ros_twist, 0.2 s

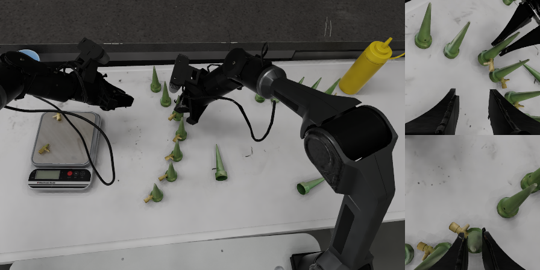R 398 -27 81, 14 55 -83, 97 -26 -1, 14. L 391 102 131, 19 -71 -68, -73 -57 39, 28. Camera 2 5 718, 44 -11 -89, -8 -99 9

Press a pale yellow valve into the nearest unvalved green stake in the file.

right_twist: {linear: {x: -0.001, y: -0.005, z: -0.031}, angular: {x: 0.00, y: 0.01, z: -0.01}}
right_gripper: {position: 0.000}
left_twist: {linear: {x: 0.001, y: 0.002, z: 0.002}, angular: {x: 0.00, y: 0.00, z: 0.00}}
left_gripper: {position: 0.029}
